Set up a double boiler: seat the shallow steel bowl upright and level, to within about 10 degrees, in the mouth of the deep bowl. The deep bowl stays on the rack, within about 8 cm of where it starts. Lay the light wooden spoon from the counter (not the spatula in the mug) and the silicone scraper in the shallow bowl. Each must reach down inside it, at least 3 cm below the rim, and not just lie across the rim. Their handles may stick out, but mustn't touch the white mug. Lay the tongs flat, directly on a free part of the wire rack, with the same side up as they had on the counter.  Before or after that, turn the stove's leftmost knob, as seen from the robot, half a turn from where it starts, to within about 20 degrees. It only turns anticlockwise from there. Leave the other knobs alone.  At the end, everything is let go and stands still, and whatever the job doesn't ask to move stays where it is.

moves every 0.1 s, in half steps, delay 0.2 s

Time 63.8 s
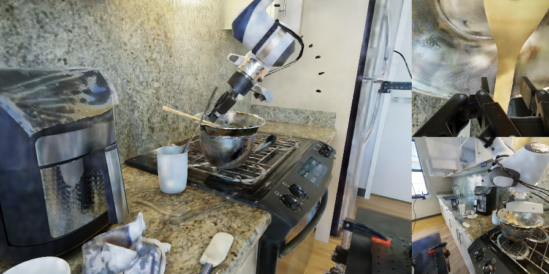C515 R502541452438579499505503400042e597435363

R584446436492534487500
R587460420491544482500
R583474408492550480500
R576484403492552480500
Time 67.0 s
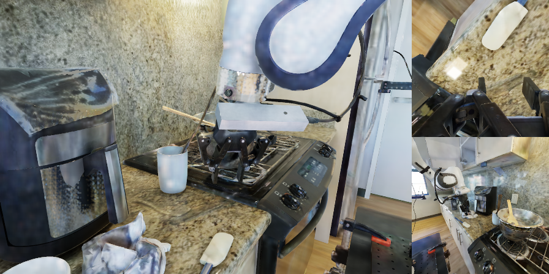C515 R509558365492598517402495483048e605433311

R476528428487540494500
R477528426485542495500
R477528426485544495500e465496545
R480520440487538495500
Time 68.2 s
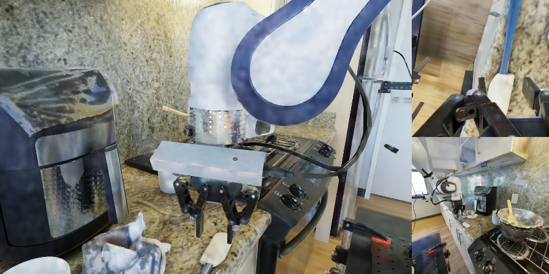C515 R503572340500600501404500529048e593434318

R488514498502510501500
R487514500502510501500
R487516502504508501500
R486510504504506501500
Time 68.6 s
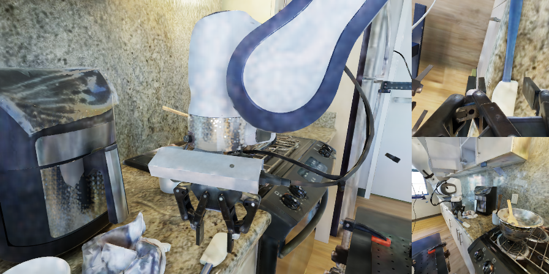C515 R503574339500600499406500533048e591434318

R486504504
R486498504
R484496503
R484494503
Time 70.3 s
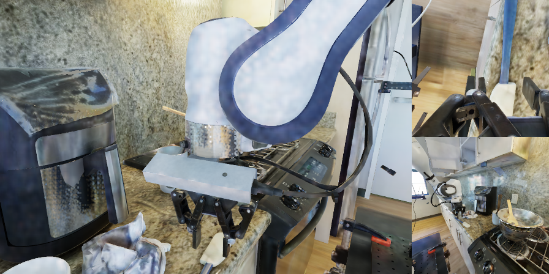C515 R502576339499600500407499536048e589436315

R498504499500500500493
R496510501500502500493
R494514500
R493516502
R490518503
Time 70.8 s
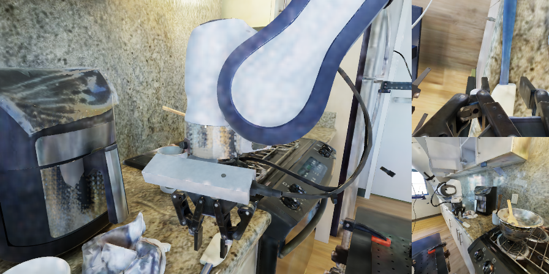C515 R501577339499600500407499537041e589436314

R490516505
R490516505
R488516504502500501500
R488514504
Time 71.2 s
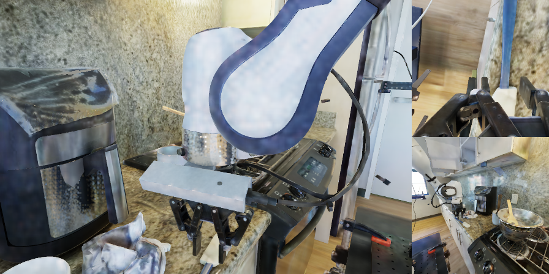C515 R501579339500600500407500538041e586438312

R488516504
R488516504
R488514504
R486514504501500503500
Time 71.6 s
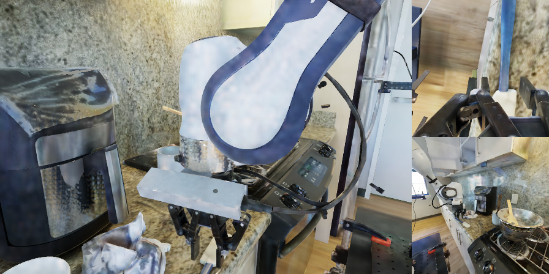C515 R500582339500600500408500538041e584440311

R486514504
R487514502
R489514502
R489514502
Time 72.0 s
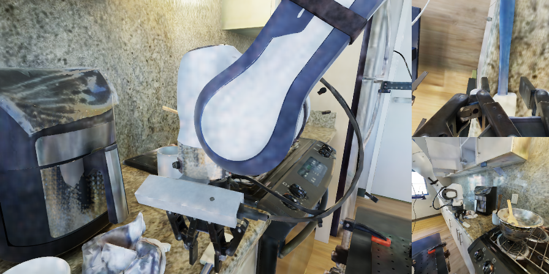C515 R500584339500600500408500539041e582441309

R489514502
R489514502
R489514501
R489512501
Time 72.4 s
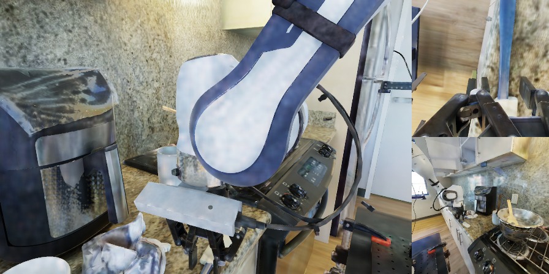C515 R499587340501600500408500539041e579443308

R489512501
R489512501
R489508501
R489506501
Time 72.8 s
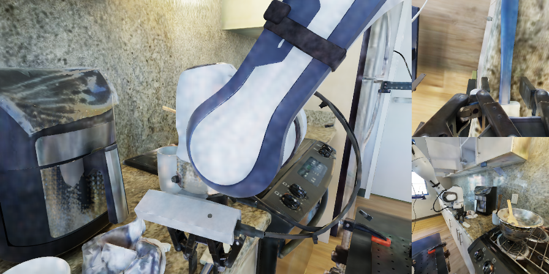C515 R499590340501600500408501539041e577445307

R489508501
R500500500500500500500
hold
hold
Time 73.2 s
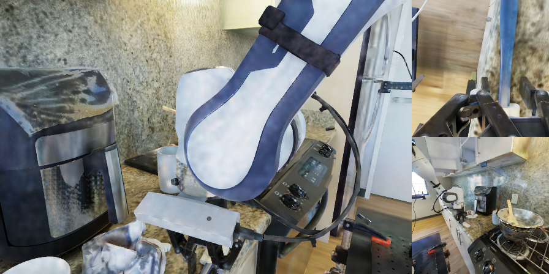C515 R499591340500600500408500539041e576445307

hold
R500500500500500500460
R500500500500500500460
R502500501500500500462
R504502499501500498472
R507502498501500498481
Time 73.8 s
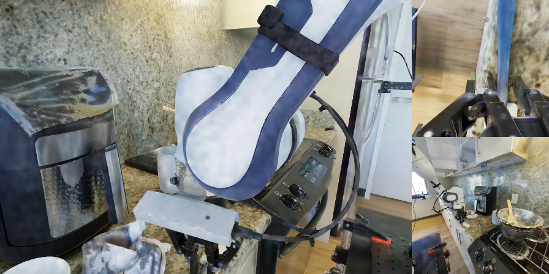C515 R498591340500600500408500539023e576445307

R507498498501500498485
R507498498501500498485
R507498498501500498485
R507498498
R507498498
R507498498
R507498498
R507498498
R507498498
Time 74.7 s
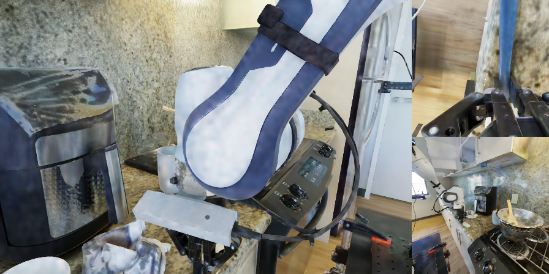C515 R498591340500600500408500539014e576445307

R504498499
R504498499
hold
hold
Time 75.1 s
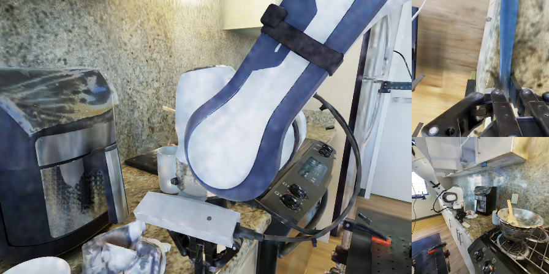C515 R499591340500600501408500539014e577445306

hold
R501468503
R502440507
R507402528
R515378543492500504490
R525368562487504506490
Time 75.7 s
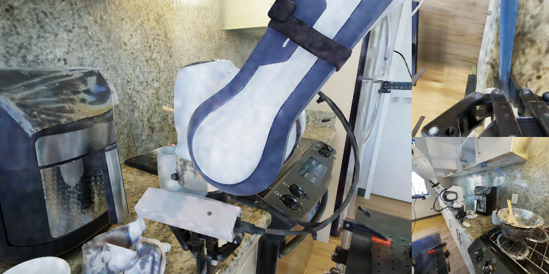C515 R500587342502600504408500539015e580444307

R530380559484506505490
R531416538482506504490e576450586
R531424540481510506490e567470540
R527416556487514506490
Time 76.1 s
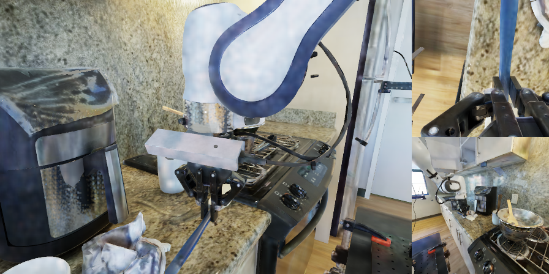C515 R502568354501600506408498540015e591435315

R523398580492520510490
R518384595495524513490
R515374603497530516490
R517370603497532516490
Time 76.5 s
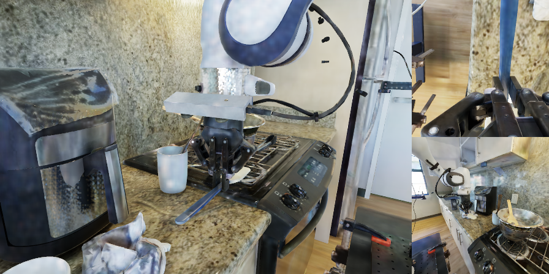C515 R506558362499600498412501548015e599431320

R518372601497534516490
R518374601496536518490
R518376601494540517490
R517378603492542516490
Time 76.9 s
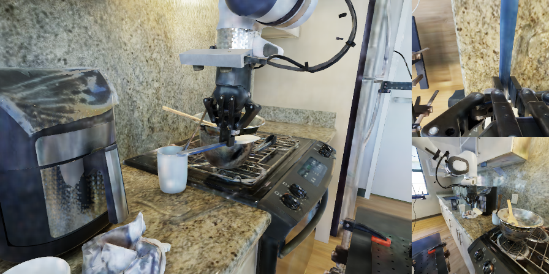C515 R510539381492600496424496565015e604432314

R517380605492546518490
R514382606492548518490
R511386610489550519490
R508386611489550519490e491490539
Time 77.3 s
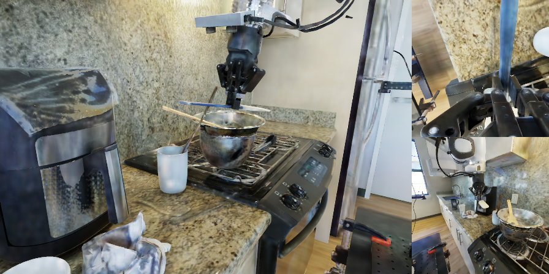C515 R514521397484599497440493580015e605432313

R504392616489550519490
R500398623486550521490
R496420617487544519490
R491440611488538517490
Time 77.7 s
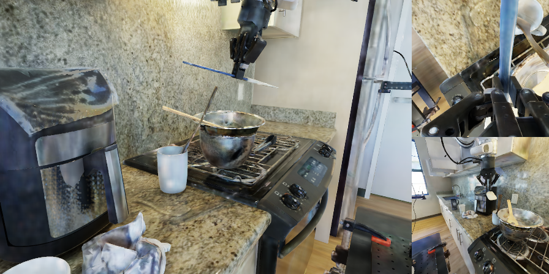C515 R518505414475597500464491593015e604431317

R489454604488534515490
R488468578490524509490
R483484581493522508490
R476496587495522509490
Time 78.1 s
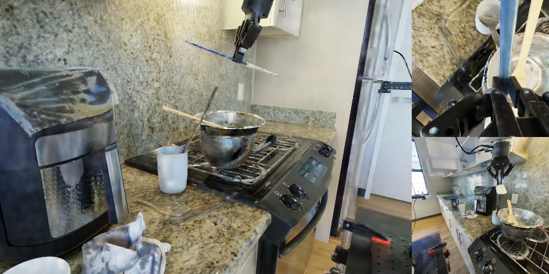C515 R518496429468595501484493598015e604430326

R472506600494522511490
R473506584497518509490
R466524579497512509490
R461540575499510508490
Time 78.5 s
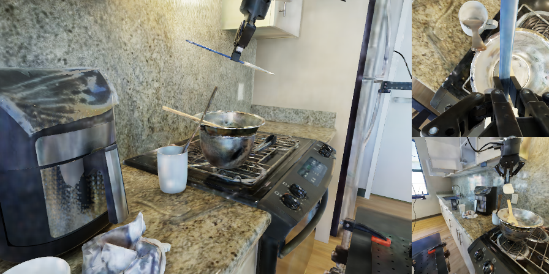C515 R517495439466594502495496600015e604429335

R455554575501508509490
R459546562501506509490
R461550558499504508490
R461554558500504506490
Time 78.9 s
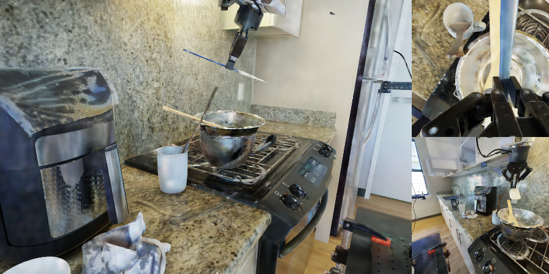C515 R514502448465594503499497600015e605430347

R456564561502502507490
R457552551502502507490
R455556550501502509490
R455558552501502509490
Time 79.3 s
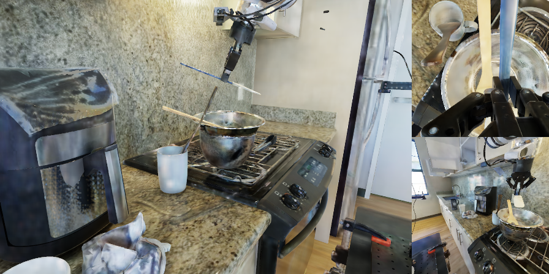C515 R511512454466594503500497600015e605432357

R451564555501502509490
R458550547499502508490
R463556545499502508490
R469554542502502507490
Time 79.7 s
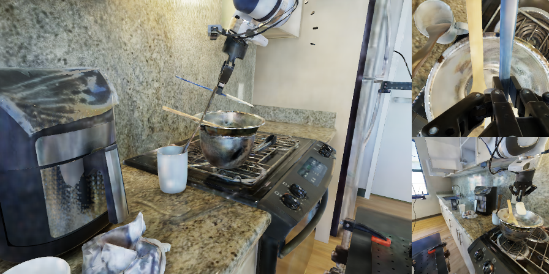C515 R507520458465594503500497600015e606435367

R474552540502502507490e486528546
R477548530502502507490e486522535
R483540526502502507490
R486530521504502508490
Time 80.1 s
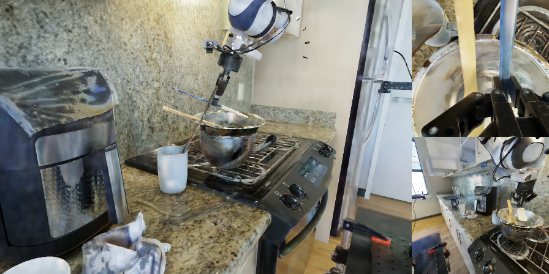C515 R504532462465594502500498600015e605439376

R492522518504502506490
R494516517504502506490
R495514515505502504490
R497514514505502504490
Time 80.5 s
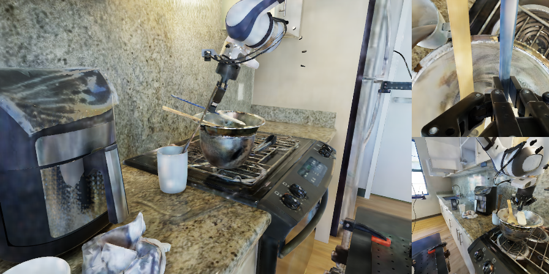C515 R502537463464593501500499600015e603441379

R498516512505502504490
R498518512504502506490
R498516512504502506490
R501512511505502504490
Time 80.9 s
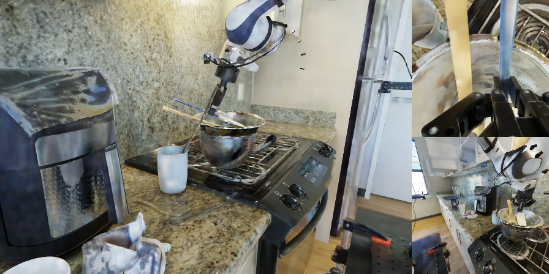C515 R502539464464593501500498600015e603442380

R501506511
R501500511505502504490
R501498511505502504490
R501498511505502504490
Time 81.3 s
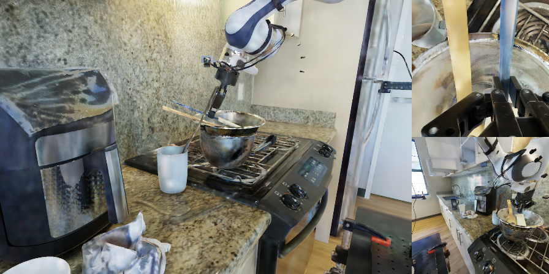C515 R502541464464593501500499600015e603443381

R501498511505502504490
R501498511505502504490
R501498511505502504490
R501500509
R502500505
hold
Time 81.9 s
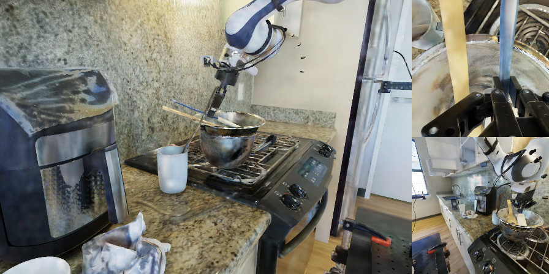C515 R501541465463593503501497600015e603443381

hold
hold
R503498499499500502523
R503498499500500500523
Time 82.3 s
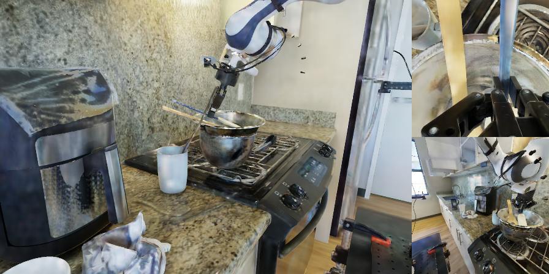C515 R501541465463593504501496600015e603443381

R503498499500500500523
R503498499500500500514
R503498499500500500505
hold
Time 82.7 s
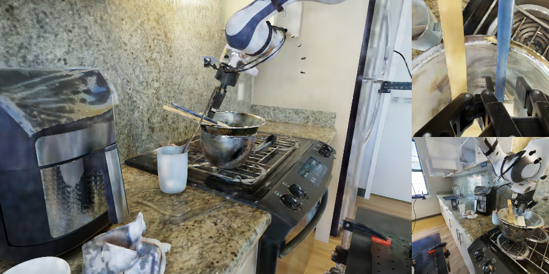C515 R501541465462593504501496600035e603443381

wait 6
R512478496
R519458494
R544436477497506501534
R566424455494512500534
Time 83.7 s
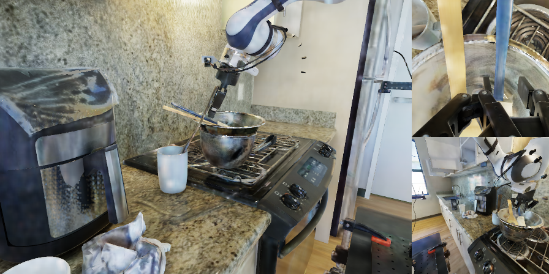C515 R502540466462593505502496600038e603442379

R582434435494518500531
R586450422492522497521
R587468414493524495513
R565484429495516496500
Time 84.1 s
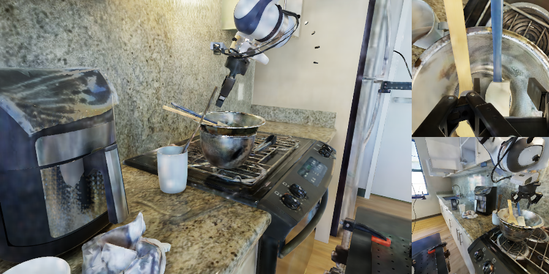C515 R508532464460592506508497600059e605437372

R564488431495516496500
R565490429494518498500
R570488425494522498500
R555488439496516499500
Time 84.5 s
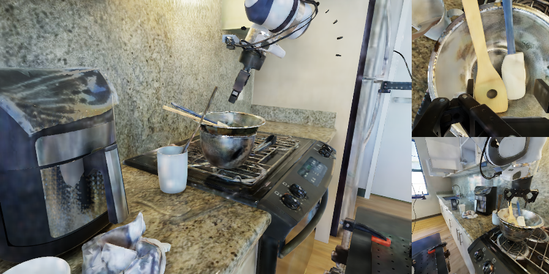C515 R520528454461592509521500598072e606431353

R556490437496516499500
R558496431496516499500
R562500424496518501500
R545498437496512501500
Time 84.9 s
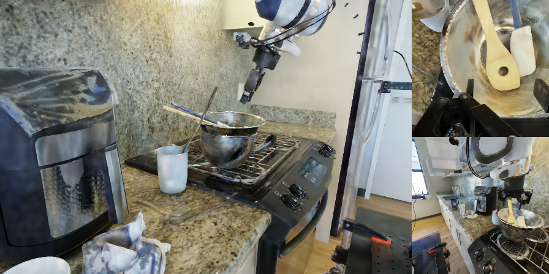C515 R529527447463592511532501595072e605429339

R544502433496512501500e510506415
R544508428495512502500
R548518421495516502500
R532512437495512502500
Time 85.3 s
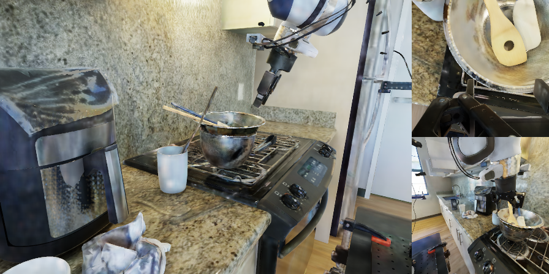C515 R538529439464592514541502591072e604430327

R532522439497510501500
R529530440497510503500
R534542438497510503500
R523532453499506502500
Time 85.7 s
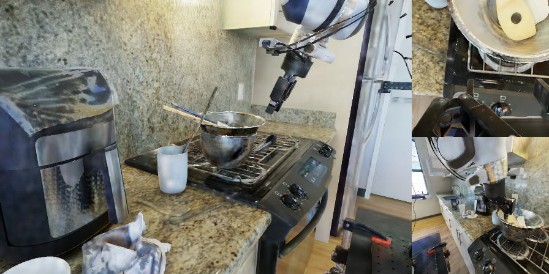C515 R546533432465592515547504588072e606431317

R519538458501504503500
R516546459
R519558456501500503500
R510544465
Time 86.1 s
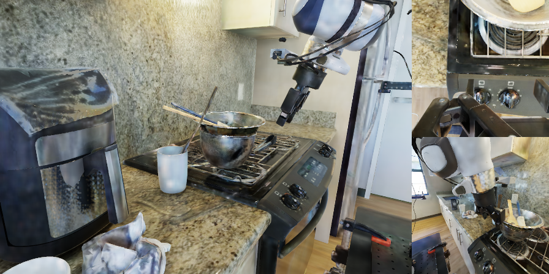C515 R553540424465592516553505585072e607433311

R507548467
R505554468
R506566464499496504500
R499552472
